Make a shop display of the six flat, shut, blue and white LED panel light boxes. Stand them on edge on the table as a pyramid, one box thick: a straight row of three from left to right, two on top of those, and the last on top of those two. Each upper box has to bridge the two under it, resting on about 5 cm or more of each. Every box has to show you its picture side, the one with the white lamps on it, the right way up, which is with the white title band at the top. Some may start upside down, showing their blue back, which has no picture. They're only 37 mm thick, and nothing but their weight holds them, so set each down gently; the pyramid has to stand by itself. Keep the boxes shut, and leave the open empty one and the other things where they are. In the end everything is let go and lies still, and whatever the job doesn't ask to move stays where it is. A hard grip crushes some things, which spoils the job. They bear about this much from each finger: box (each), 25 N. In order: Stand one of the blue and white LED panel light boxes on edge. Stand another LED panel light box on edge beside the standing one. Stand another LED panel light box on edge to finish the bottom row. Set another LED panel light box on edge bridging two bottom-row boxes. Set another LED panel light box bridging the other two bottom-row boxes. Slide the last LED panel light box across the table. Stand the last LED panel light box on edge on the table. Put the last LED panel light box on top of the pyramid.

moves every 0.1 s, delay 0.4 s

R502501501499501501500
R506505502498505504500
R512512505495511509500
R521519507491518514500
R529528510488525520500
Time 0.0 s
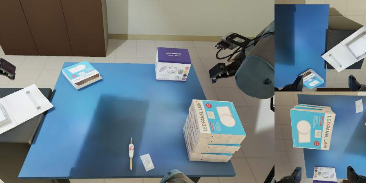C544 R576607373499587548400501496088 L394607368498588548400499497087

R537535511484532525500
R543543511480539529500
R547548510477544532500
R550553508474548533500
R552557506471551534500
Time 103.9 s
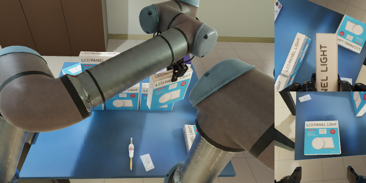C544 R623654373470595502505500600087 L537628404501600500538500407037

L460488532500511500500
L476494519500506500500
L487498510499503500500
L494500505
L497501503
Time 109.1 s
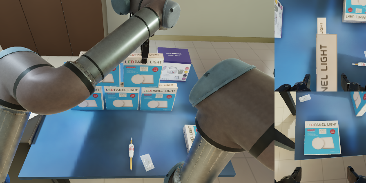C544 R623654373470595502505500600087 L511629432500600496502496400062

L502455474
L502456464500500500460
L502457456500500500460
L501460456500500500460
L501465458
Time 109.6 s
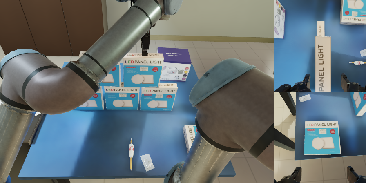C544 R623654373470595502505500600087 L511617431500600496502496400062

L500477469500500500460
L500485479500500500460
L500491488500500500475
L500495493500500500478
L500497496500500500481
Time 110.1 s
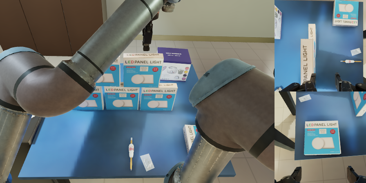C544 R623654373470595502505500600087 L512605418500600496502496400025

L500498497500500500492
L500499498
hold
hold
hold
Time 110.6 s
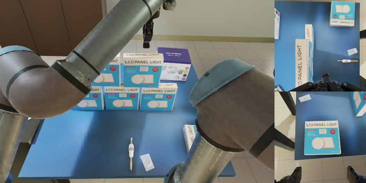C544 R623654373470595502505500600087 L512603416499600496502496400000

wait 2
R500504501500499499500
R502515501500499498500
R503532502499499496500
R502552502499499494500
R501569502499499492500
R498582500499499490500
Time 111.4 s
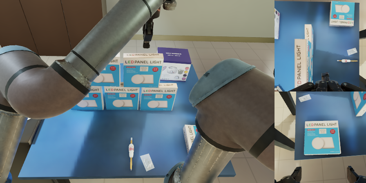C544 R623654373470595502505500600087 L512603415499600496502496400000

R494589497499498489500
R490590493500498488500
R486585490500498488500
R484576488500499489500
R484562487500499491500
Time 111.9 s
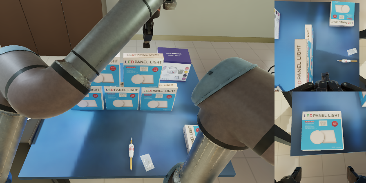C544 R624670374477597501504500600087 L512603415500600496502496400000

R486546489500500493500
R490530492500500496500
R494517495
R496509497
R498505499
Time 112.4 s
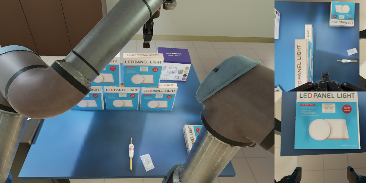C544 R621694371488599500502500600087 L512603415500600496502496400000

R499502499
hold
hold
hold
hold
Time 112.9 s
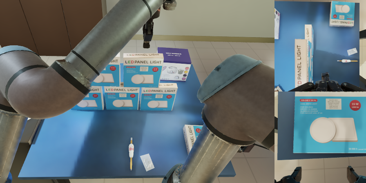C544 R619700370491600500503500600087 L512603415500600496502496400000

R499506500 L500501498500499499500
R498511500 L500503495
R498516500 L500506491499496498500
R497520500 L500507487499494497500
R496521500 L501510484499493497500
R495522501 L502512482498492497500
R492520501 L502513481498492497500
R489518501 L502514481498492497500
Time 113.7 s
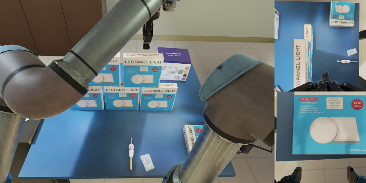C544 R618702370491600500502500600087 L512604414500600496503496400000

R485513499500502500500 L501513483498492497500
R482509496500504500500 L501512485499493497500
R480505494500506500500 L501511487499494498500
R483502495500505500500 L501508490499495498500
R483500494500507499500 L501510489499495498500
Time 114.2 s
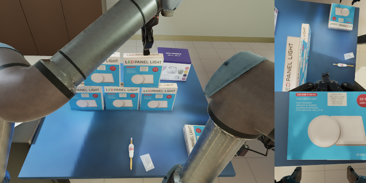C544 R616709370491600500503500600087 L512609409504600493512493401000

R483499492500509499500 L501511488499494498500
R482499491500511499500 L501514486499493497500
R480499490500512500500 L502516485499492497500
R479499490501512500500 L502517485498492497500
R479499490501513500500 L502518486498492497500
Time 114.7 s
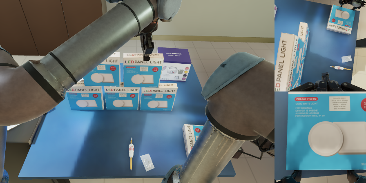C544 R611710368491600500508500600087 L512612406506600492517491402000

R478499491501513500500 L502518486498492497500
R478499491500513500500 L502518486498492497500
R478499492500513500500 L502519487498491496500
R478499492500513500500 L502519487498491496500
R477499493500513500500 L502520488498491496500
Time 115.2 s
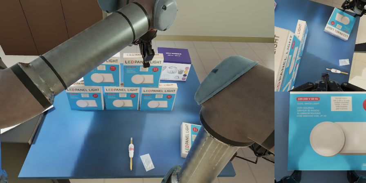C544 R604710365491600502521500598087 L513618401509599491525489404000

R477499493501513500500 L502520488499492497500
R477499494501513500500 L502520489499492497500
R477499495501513500500 L502520489499492497500
R477499496500513500500 L502520490498492497500
R476499496500513500500 L502521490498491497500
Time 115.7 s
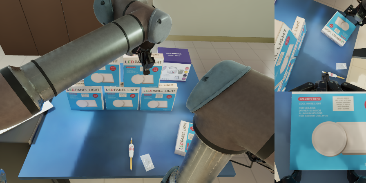C544 R598710362492600502533501594087 L513623398513599490533486407000

R476499497500513500500 L502521490498491497500
R476499497500513500500 L502521491498491497500
R476499498500513500500 L502521491498492496500
R476499499500513500500 L502521492498492496500
R476499499501513500500 L502521492498492496500
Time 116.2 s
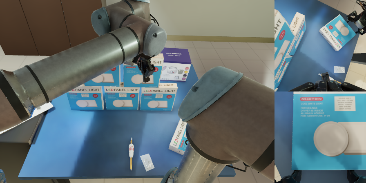C544 R591710361492600504546500589087 L514630395517598489540483410000

R476499500501513500500 L502522493498491497500
R476499501501513500500 L501522493498491497500
R476499501500513500500 L501522494498491497500
R476499502500513500500 L501522494498491497500
R476499503500513499500 L502522494498492497500
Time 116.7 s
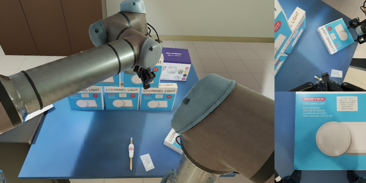C544 R583710360493600505558501581087 L514637392522597489548479415000

R476499503500513499500 L502522495499492497500
R476499504500513499500 L502522495499492497500
R476499505501513500500 L502522496499491497500
R477499505501514500500 L502522496498491496500
R477499506501514500500 L502522496498491496500
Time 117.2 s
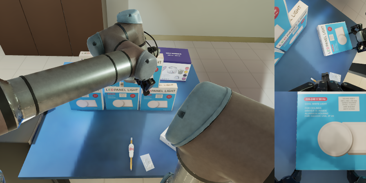C544 R576710360493600506569500572087 L515644390525596489555476420000

R477499507500513500500 L502522496498491496500
R477499507500513500500 L501522497498492497500
R477499508500513500500 L501522497498492497500
R478499509500513500500 L501522497498492497500
R478499510500513500500 L501523497498491497500
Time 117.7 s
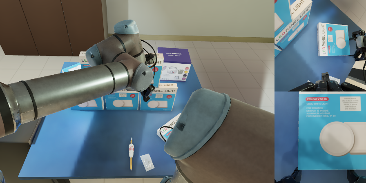C544 R570710361495600507578500563087 L515651389529595489560473425000

R483499508500510500500 L502524498498491497500
R489499506501507500500 L502525498498491497500
R495493503501504500500 L502524499498491497500
R499488500 L501524499498492497500
R502482497 L501521499498493497500
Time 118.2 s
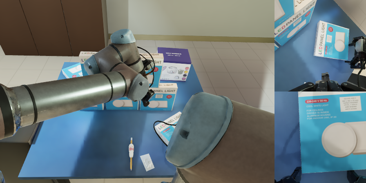C544 R563710363495600507585500552087 L516657388533594490565470431000

R503479496 L501518499498494498500
R504477495 L501515499499495498500
R504477495 L501512500499496498500
R504478495 L501511500499496499500
R503483497 L500508500499497499500
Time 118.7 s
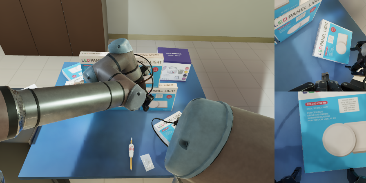C544 R561708364496600508588500548087 L516664388537593491570466437000

R503484497500500500460 L500507500
R503485498500500500460 L500506500500498499500
R503485498500500500460 L500506500500498499500
R503486498 L500506500
R503487498500500500460 L500506500499498499500
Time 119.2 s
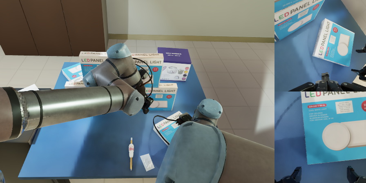C544 R561702362496600508588500548087 L516668388539592492572464441000

R503488498500500500460 L500505500
R503488498501500500460 L500505500499498500500
R502489498501500500460 L500505500
R502490499501500500462 L501504500500498500500
R502491499500500500476 L501504500
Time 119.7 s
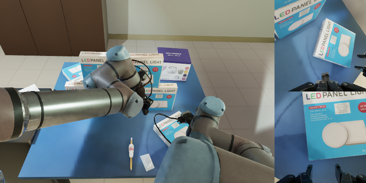C544 R562698361496600507588500548047 L516670388539592492573464442000

R502492499500500500490 L501503500
R502493500500500500493 L501503500
R502494500 L500503500500499499500
R502494500 L500503500
R502494500 L500503500
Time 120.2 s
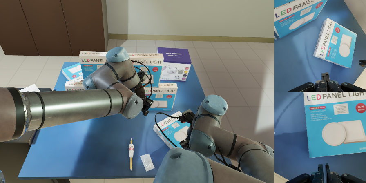C544 R562695360496600507588500548004 L516671388540591492574463444000

R502494500 L500502500
R502494500 L500502500
R501494500 L500502500499499500500
R501494500 L500503500
R501495500 L500503500
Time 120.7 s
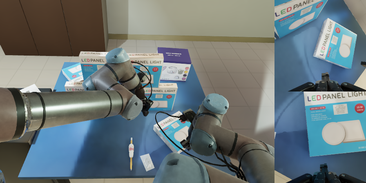C544 R563694360495600507588501548000 L517672388540591493574463444000

R502495500 L500502500
R502495500 L500502500500499500500
R502494500
R502495500 L500502500
R501496500
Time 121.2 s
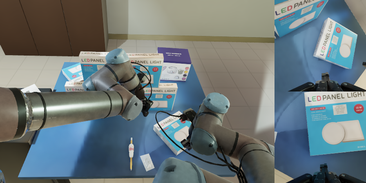C544 R563693359495600507588501548000 L517673388541591492574462445000

R501497500
R501497501
R501498501
R501498501
R501498501
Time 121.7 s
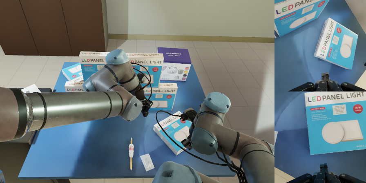C544 R563692359495600507588501548000 L517673388541591493575462446000

hold
hold
hold
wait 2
L502503501501501499500
L506514503505507496500
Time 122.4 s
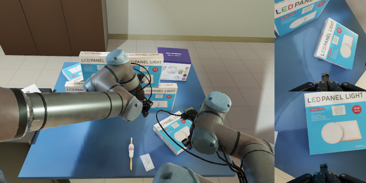C544 R563691359496600508588500548000 L517673388541591493575462445000

L512529506510514493500
L518545507516523490500
L521557507521530488500
L521565504525535486500
L518567500528537486500
L513563496529536486500
L509554494526532488500
L505540494521525491500
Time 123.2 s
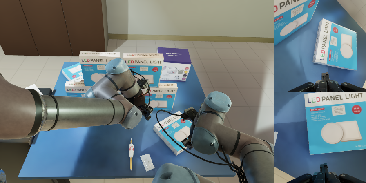C544 R563691359496600508588500548000 L521683389546588496561464430000

L503526495514516494500
L501515496508510496500
L500507498504505498500
L500503499502502499500
hold
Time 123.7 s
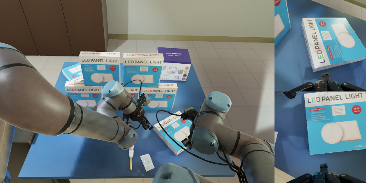C544 R563691359496600508588500548000 L525701389558581501526482405000

hold
hold
R500499503500501500500
R502496512498505503500
R504492526496511506500
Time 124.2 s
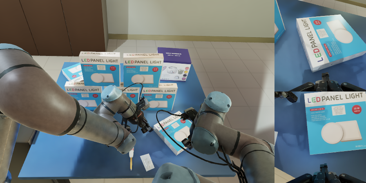C544 R563691359496600508588500548000 L525703388559580502522486404000

R507488543492518510500
R509487560489525513500
R512490576485531515500
R514495589481536517500
R515504598478540517500
